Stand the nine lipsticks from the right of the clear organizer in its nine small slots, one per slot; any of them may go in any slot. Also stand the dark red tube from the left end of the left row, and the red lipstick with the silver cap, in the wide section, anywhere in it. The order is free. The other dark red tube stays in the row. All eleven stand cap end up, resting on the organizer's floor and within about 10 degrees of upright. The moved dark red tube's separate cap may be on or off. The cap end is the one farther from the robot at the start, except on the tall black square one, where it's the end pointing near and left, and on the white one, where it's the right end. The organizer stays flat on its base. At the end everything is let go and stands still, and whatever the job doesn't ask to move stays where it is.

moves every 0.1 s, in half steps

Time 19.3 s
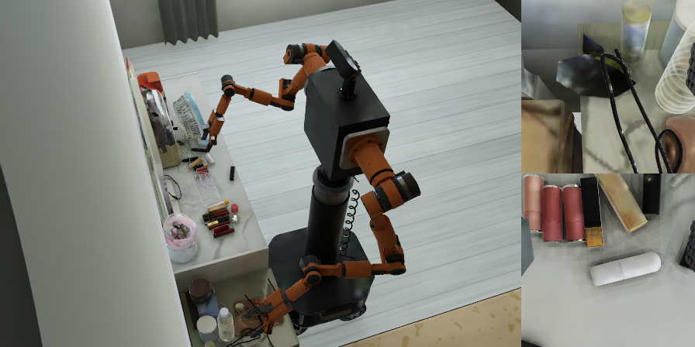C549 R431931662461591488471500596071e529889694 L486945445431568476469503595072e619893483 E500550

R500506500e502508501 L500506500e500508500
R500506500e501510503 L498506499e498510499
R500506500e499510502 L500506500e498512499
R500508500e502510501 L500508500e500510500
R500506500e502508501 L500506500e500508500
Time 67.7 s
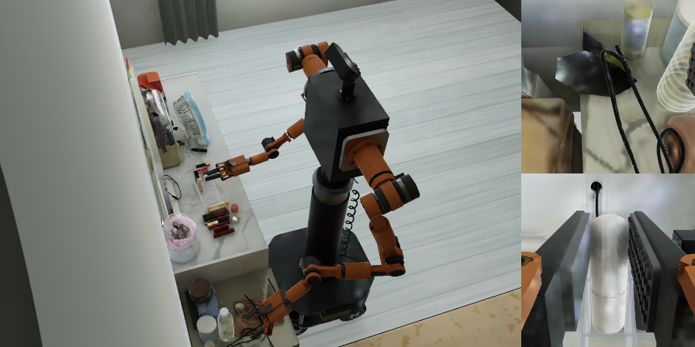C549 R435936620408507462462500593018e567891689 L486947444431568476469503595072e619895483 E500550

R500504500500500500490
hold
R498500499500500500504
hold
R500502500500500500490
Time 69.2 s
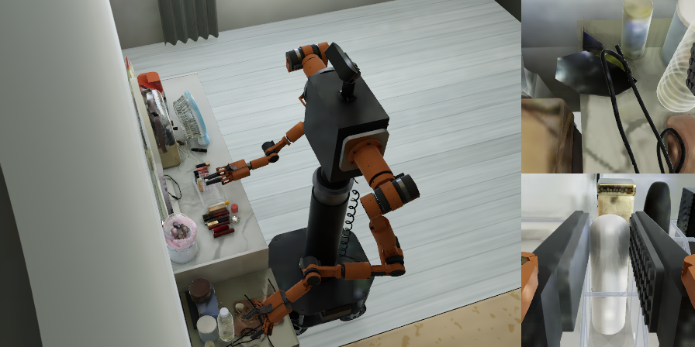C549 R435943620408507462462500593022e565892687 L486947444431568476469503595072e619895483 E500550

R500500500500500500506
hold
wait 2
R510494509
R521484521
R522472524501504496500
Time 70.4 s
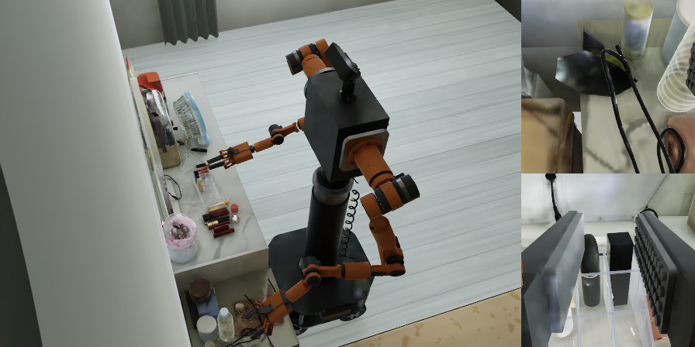C549 R438928633407529476475499597025e582886683 L486947444431568476469503595072e619895483 E500550

R482504553510506453500
R476512557512506447500
R476514557513502445500
R477516556513500443500
R480514546517496445527
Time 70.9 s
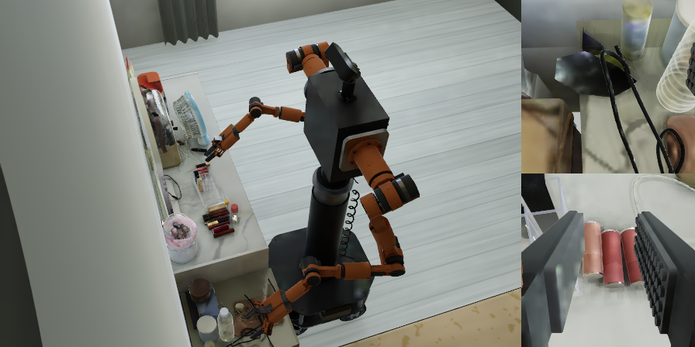C549 R434934648435574485477500597029e560893675 L486947445431568476470503595072e618895483 E500550

R483516535517492445527
R487514529520490443519
R487512528520486441505
R489510524519484443500
R489510524519486445500
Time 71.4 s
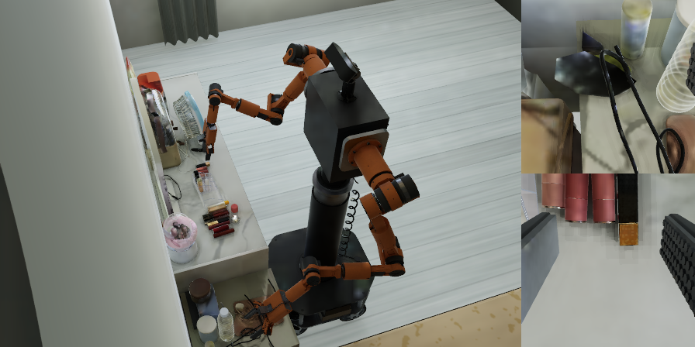C549 R433939655486599496464499593051e514892674 L486947445431568476470503595072e618895483 E500550

R490514518513490458500
R492518512509494471500
R498534508505496485500
R501548503
R500536508
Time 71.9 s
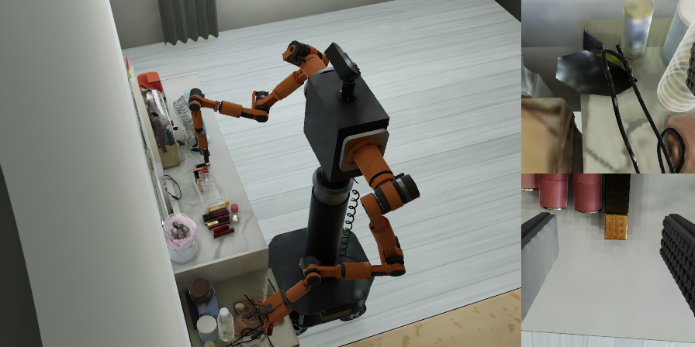C549 R431947658505600502460500592051e499886672 L486947444431568475469503595072e619895483 E500550

R496520513
R496510507
R499504502
hold
hold
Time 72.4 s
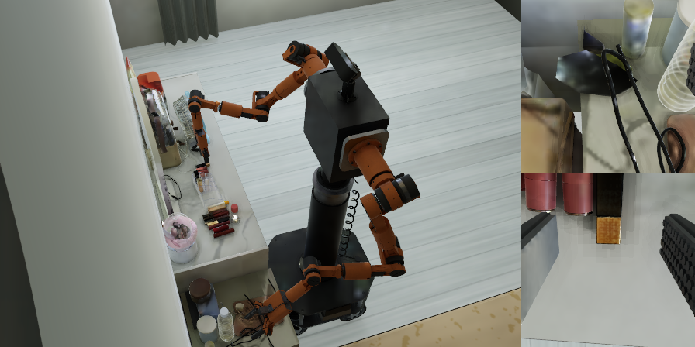C549 R431949659505600502460500591051e499886673 L486947444431568475469503595072e619895483 E500550

R506510500500500500477
R513518498500500500477
R515520500500500500484
R514520502
R510526503
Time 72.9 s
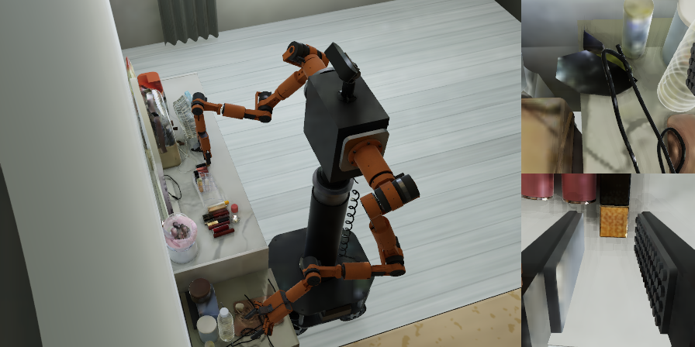C549 R434953659505600502459500591026e503888674 L486947444431568475469503595072e619895483 E500550

R506530502
R504530501
R504530501
R502518501
R500504500
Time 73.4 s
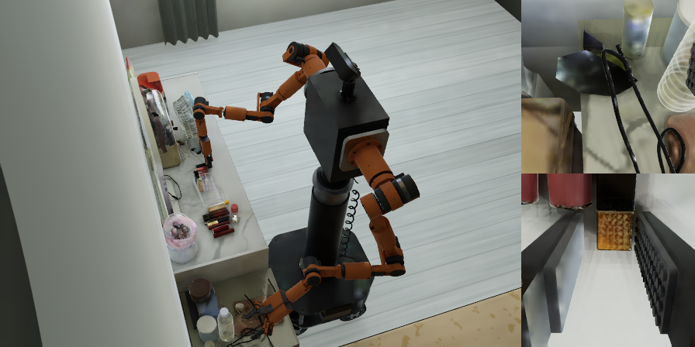C549 R434959660505600502460500592026e504888673 L486947444431568475469503595072e619895483 E500550

R483500493
R467500486
R452498479
R444498477
R450498478
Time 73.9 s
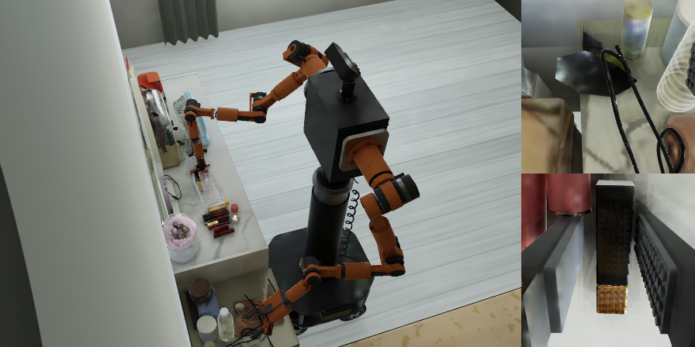C549 R424959655505600502460500592026e496885669 L486947444431568476469503595072e618895483 E500550

R460498481
R478500489
R493500496
hold
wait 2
R504502501
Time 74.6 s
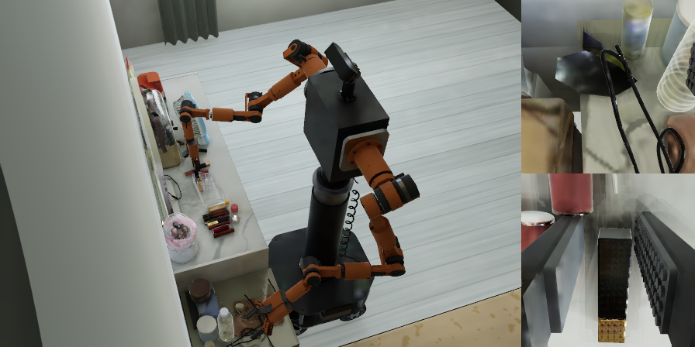C549 R420959653505600502460500592026e492882667 L486947444431568476469503595072e618895483 E500550

R510502503
R508502502500500500483
R502502501500500500483
R500500500500502500488
R500500500500502500494
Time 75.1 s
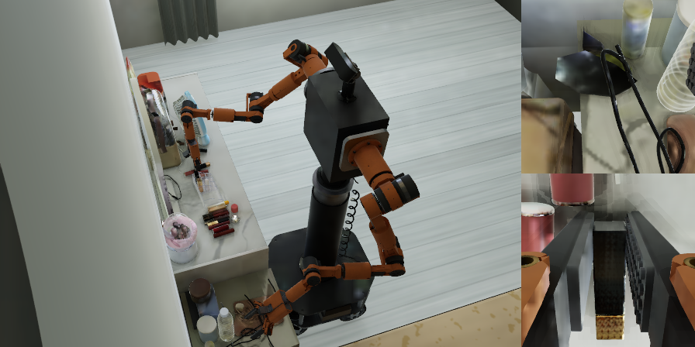C549 R421959654505600502460500592015e493883668 L486947444431568476469503595072e618895483 E500550

R500502500501500498494
R500502500501500498494
R496482501
R492466504
R496450501499500504490
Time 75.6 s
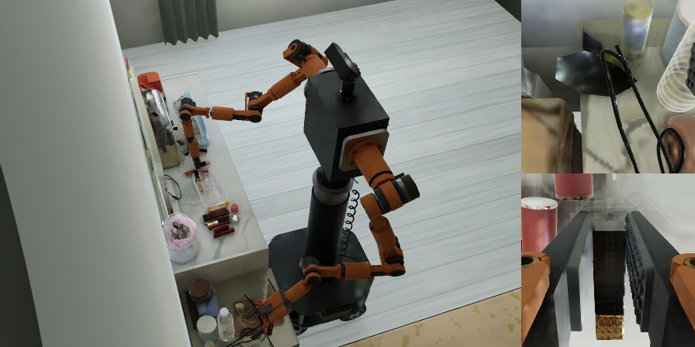C549 R421954654505600502460500592015e493883668 L486947444431568476469503595072e619895483 E500550

R501440498500500508490
R502454488495506522490
R504470480490512532490
R508468481486516544490
R512464483484518552490
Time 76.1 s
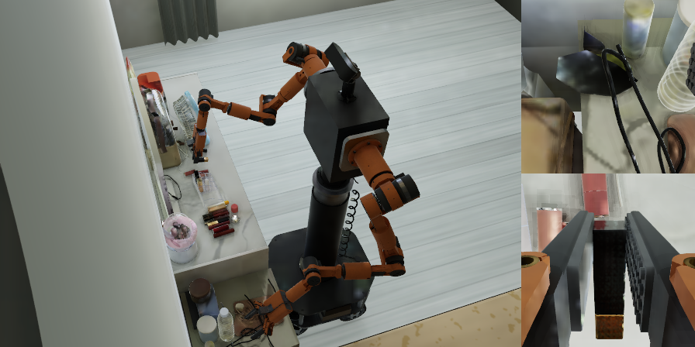C549 R420941650474596495470497595015e512891671 L486947444431568475469503595072e619895483 E500550

R516466482483516553490
R516466482485516556490
R525472479485514556490
R535476475485510554490
R541482475487504555490
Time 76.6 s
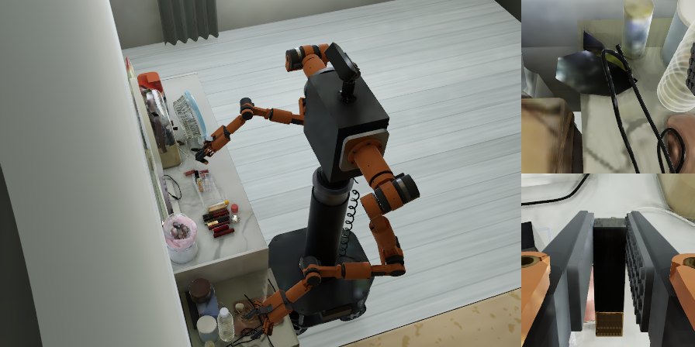C549 R425930644426566488483499599015e557895675 L486947444431568475469503595072e619895483 E500550

R546488474487500555490
R549490477490500553490
R550490480490498553490
R532492470490490547490
R520498462492482539490
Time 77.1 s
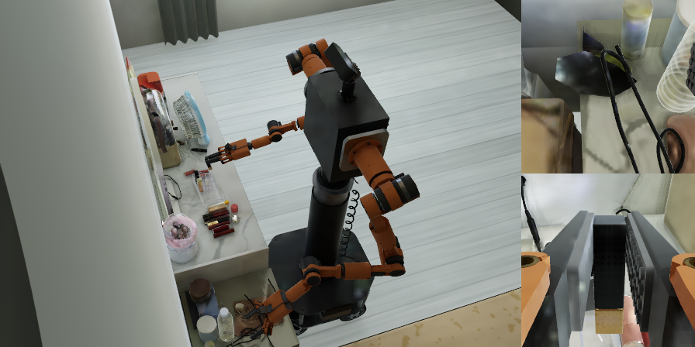C549 R436927637405522479478500598015e583886683 L486947445431568476469503595072e619895483 E500550

R504504461492474531490
R491512462495470524490
R485514474500482515490
R486514479500492506490
R489514480
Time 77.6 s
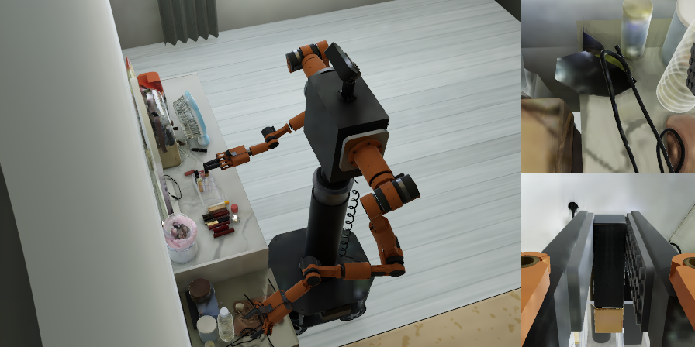C549 R434929629408507463462500593015e572888695 L486947445431568476469503595072e618895483 E500550

R492514485
R494510492
R497506497
R498504501
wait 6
R499504498
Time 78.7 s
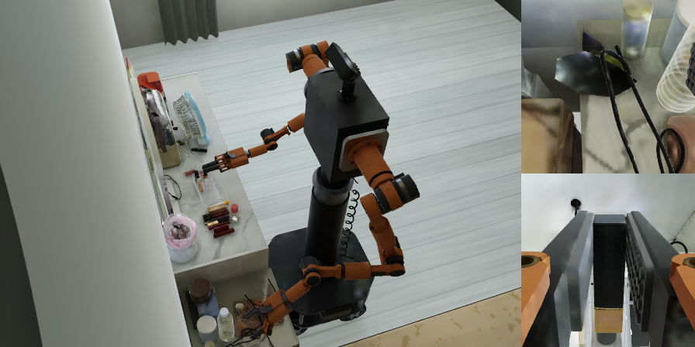C549 R433931627408507462462500593015e570889693 L486947445431568476469503595072e618895483 E500550

R495506496
R492508498
R494506498
R498506499
R500510500
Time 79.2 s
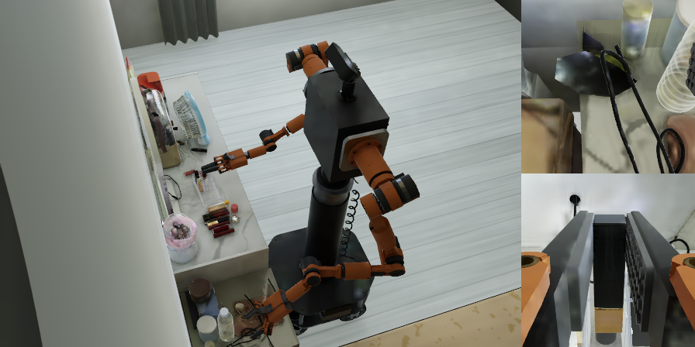C549 R432932627408507462462499593015e568890693 L486947445431568476469503595072e618895483 E500550

R500512500498500499504
R500510500498500499490
R500508500500500500494
R500508500500500500494
R500510500500500500494
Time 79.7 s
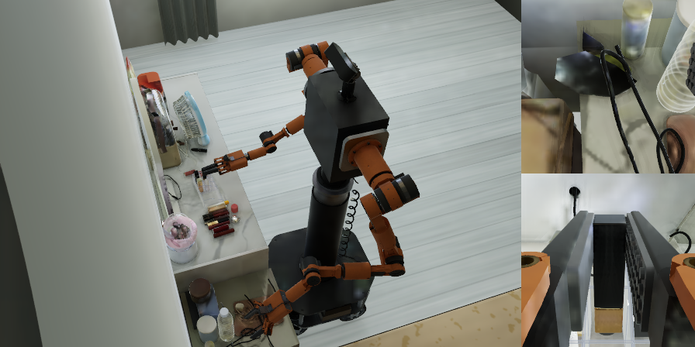C549 R432935627408507462462500593015e568890692 L486947445431568476469503595072e618895483 E500550

R500512500
R500512500
R500508500
hold
hold
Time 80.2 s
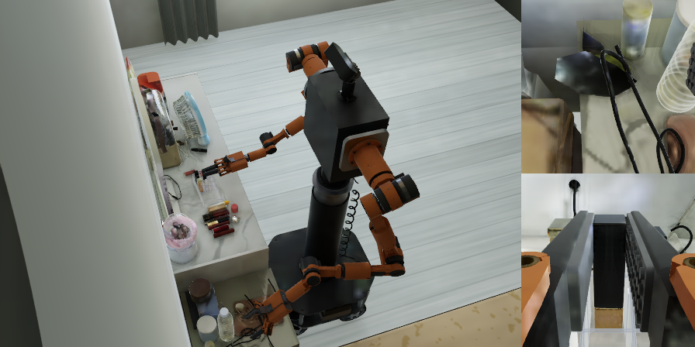C549 R432937627408507462462500593015e567891691 L486947445431568476469503595072e618895483 E500550

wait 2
R500514500
R500528500
R498528499
R499524498
R500514500500500500514
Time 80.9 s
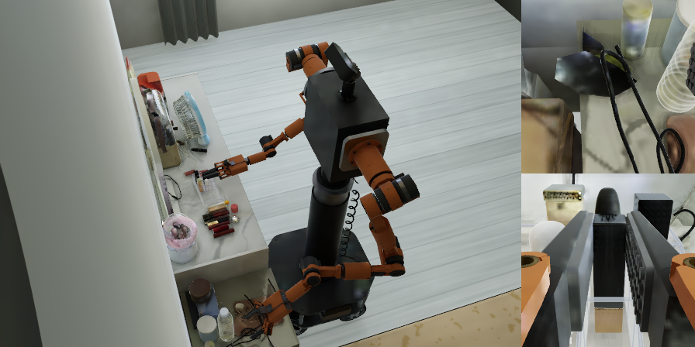C549 R432943627408507462462500593016e565892689 L486947445431568476469503595072e618895483 E500550

R500504500500500500506
hold
hold
hold
hold
R509492511
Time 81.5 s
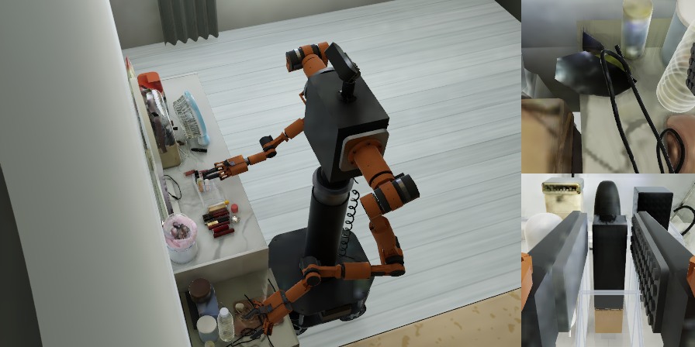C549 R433942627408507462462500592022e566891689 L486947444431568476469503595072e618895483 E500550

R519482520
R522474524501506496500
R520466523502512492500
R513454531504520487500
R508446542504526480500
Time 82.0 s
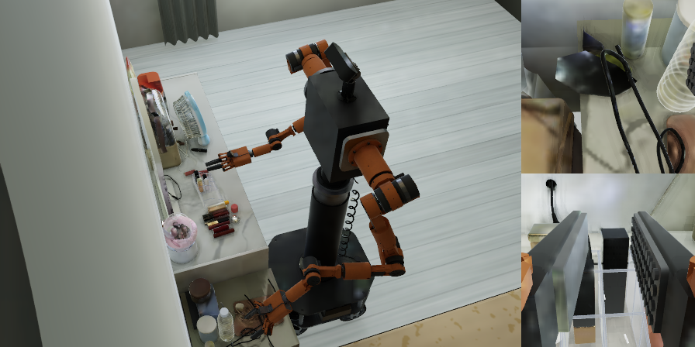C549 R436932634405514473473500596022e577888689 L486947444431568476469503595072e619895483 E500550

R502458549504522472500
R496478555506516466500
R485496562508508461500
R477508566508504454500
R477516575509504450500
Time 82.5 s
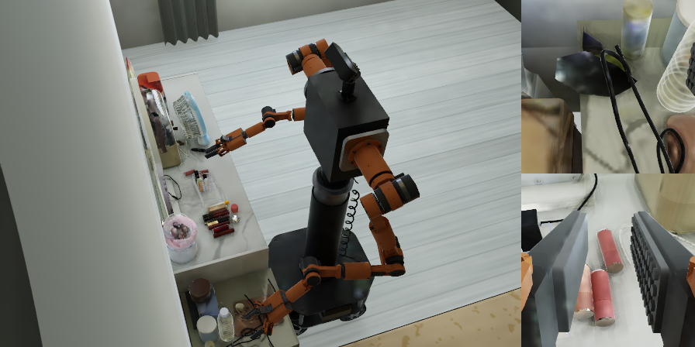C549 R434930651415551486484501599022e578887684 L486947444431568476469503595072e618895483 E500550

R478514573509504450500
R478522577512510455508
R483534583513516458508
R488542572514526467506
R491548564516532474500
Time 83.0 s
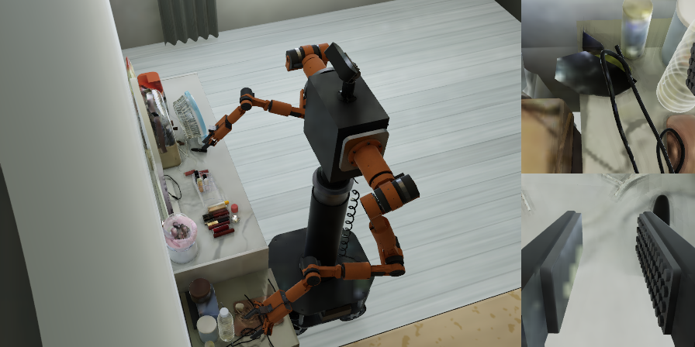C549 R430939672440580506500493600027e552894683 L486947445431568476470503595072e618895483 E500550

R492548548514526481500
R487542542512520487500
R479538533506510494500
R471534525
R480526519
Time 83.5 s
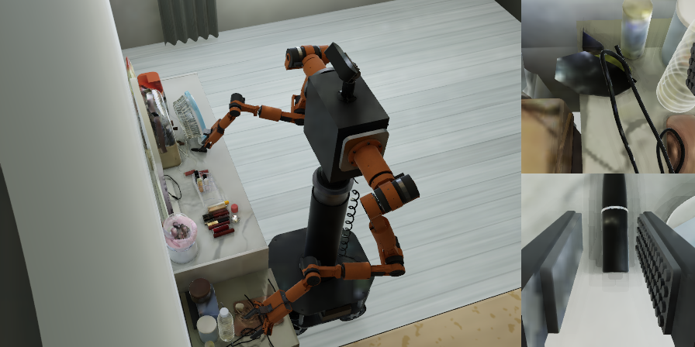C549 R426950681449584518511486598027e543896678 L486947445431568476470503595072e618895483 E500550

R490516514
R496508507
R498502501
R500502500
hold
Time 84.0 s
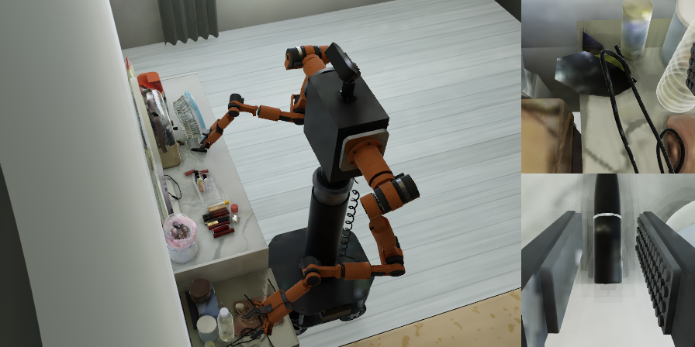C549 R424951682448584518511486598027e542896679 L486947445431568476470503595072e618895483 E500550

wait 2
R494508500
R489516501
R487522502
R486526504
R488522505
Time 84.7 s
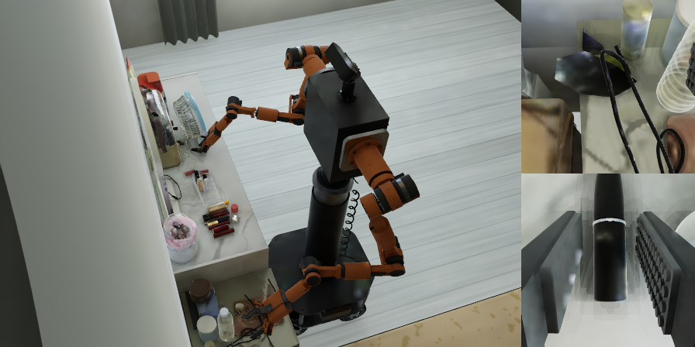C549 R422956683449584517511486598027e541896678 L486947445431568476470503595072e618895483 E500550

R490518505
R493510502500500500481
R498502499500500500481
R500500500500500500488
R500500500500500500493
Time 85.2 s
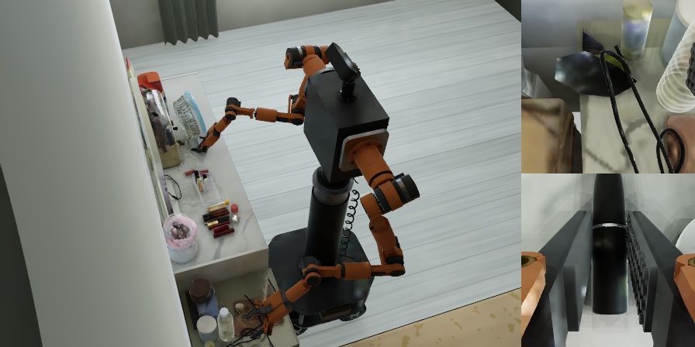C549 R421958683449584517511486598017e540896678 L486947445431568476470503595072e618895483 E500550

R500502500500500500493
R500502500500500500493
R506500487
R511500476
R512500462
R511500451
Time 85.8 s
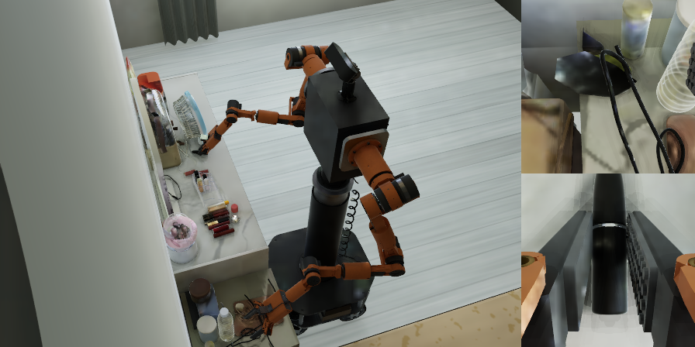C549 R423957678449584518511486598017e541896675 L486947445431568476470503595072e618895483 E500550

R509502459
R506502473
R502502486
R499502496
R500500500500500500515
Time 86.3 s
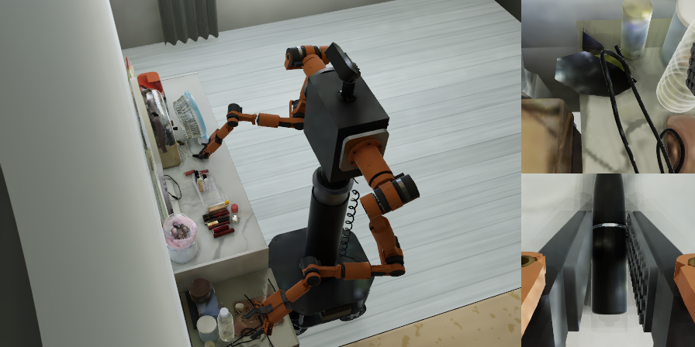C549 R424957672449584518511486598018e542897671 L486947445431568476470503595072e618895483 E500550

R500500500500500500515
R500502500500500500512
hold
hold
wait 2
R496502505499500491500
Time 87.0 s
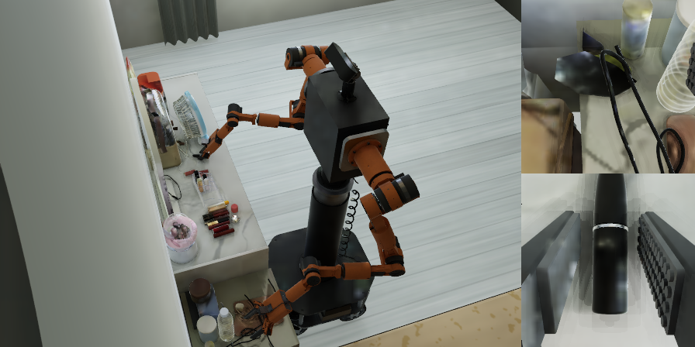C549 R424958672450585517511486598029e540896671 L486947445431568476470503595072e618895483 E500550

R493504508495502484500
R486502506489502474500
R485502502488502465500
R481500500486504462500
R481502501487504460500
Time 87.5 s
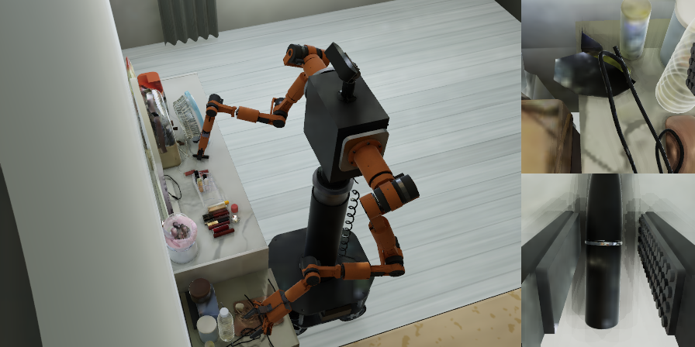C549 R422959674478597509510493599029e516892672 L485947445431568476470503595072e618895483 E500550

R479500502486504462500
R478496504486502462500
R486498504490502470500
R487496502493502481500
R494500498497500491500
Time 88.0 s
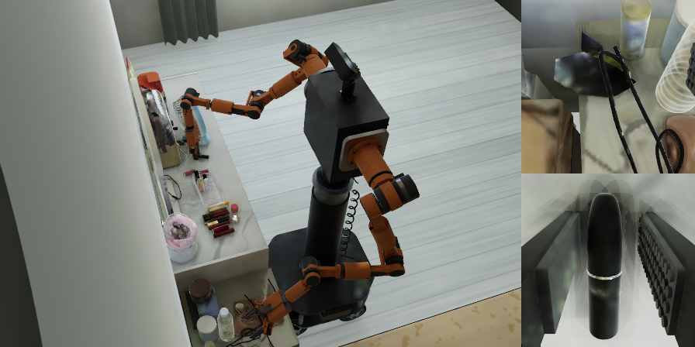C549 R418959674505600500511500599029e491881672 L485947445431568476470503595072e618895483 E500550

R496498501
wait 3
R501502498
R499500498
R499500498499500502479
R501500498499500502479
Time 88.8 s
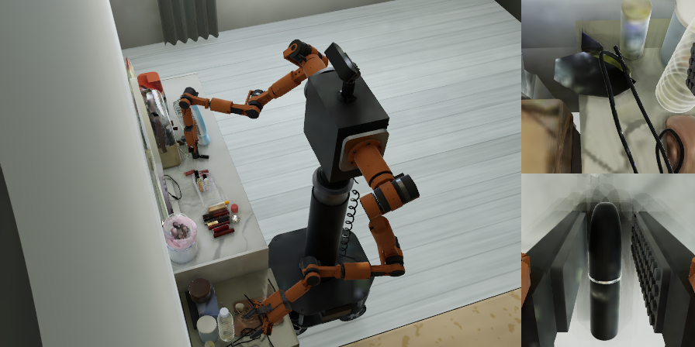C549 R417959674505600500511500599019e490880672 L485947445431568476470503595072e618895483 E500550

R500502500500500500487
R500502500500500500494
R500500500500500500494
R500502500500500500494
R498486501
R498468501
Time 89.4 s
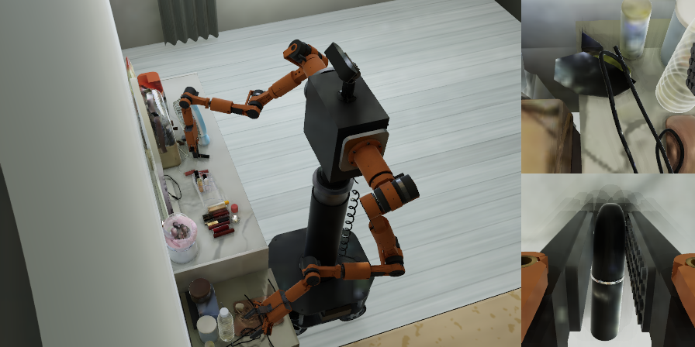C549 R418957674505600499511500599016e491881672 L485947445431568476470503595072e618895483 E500550

R502452492500500506490
R503440482499498510490
R506452473499494525490
R506464468500490540490
R514468462502488549490
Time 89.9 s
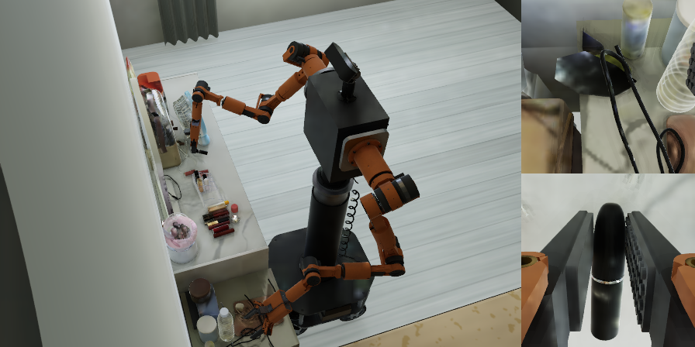C549 R417943668480598499505502600016e506888671 L486947445431568476470503595072e618895483 E500550

R517466459502488555490
R520466456499486556490
R523466453499486556490
R531470455499490556490
R536476457497492556490
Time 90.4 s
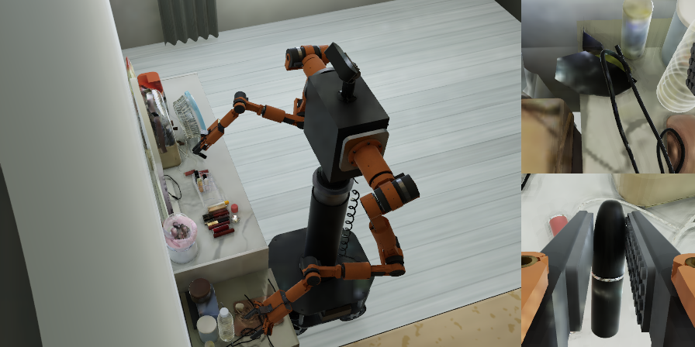C549 R421932656431573495493501600015e550896673 L486947445431568476469503595072e618895483 E500550

R543480461497494558490
R549486463495496557490
R550490465494496553490
R552490468495496551490
R533496462493486544490
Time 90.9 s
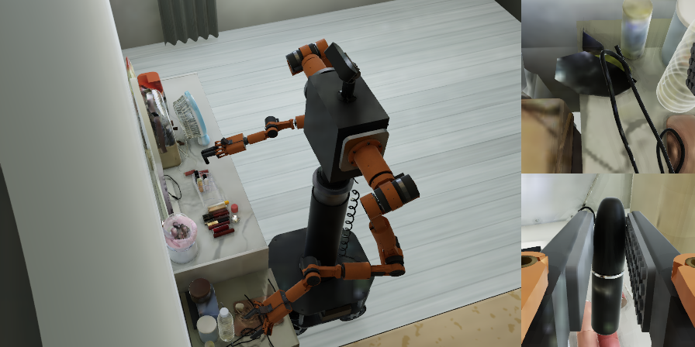C549 R433927645405528487487501599016e582887679 L486947445431568476470503595072e618895483 E500550

R516498461493476537490
R500502466496470528490
R492510464497464522490
R489510476500476515490
R486510483500488506490
